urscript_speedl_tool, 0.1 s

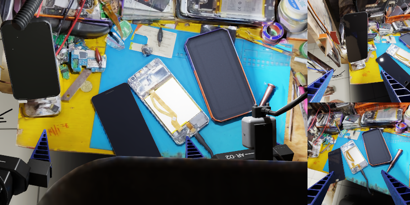R 106 819 118, -31 66 68, 95 26 18, 103. L -222 775 123, 13 58 81, 98 2 -18, 103. Camera 952, 0 98 21, 100 0 0

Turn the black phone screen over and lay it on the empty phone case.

speedl(in_tool([-0.078, -0.258, 0.123, 0.40, -0.55, 0.02]), a=5) # right
rq_move(0) # right
speedl(in_tool([0.000, 0.000, 0.000, 0.00, 0.00, 0.00]), a=5) # left
rq_move(0) # left
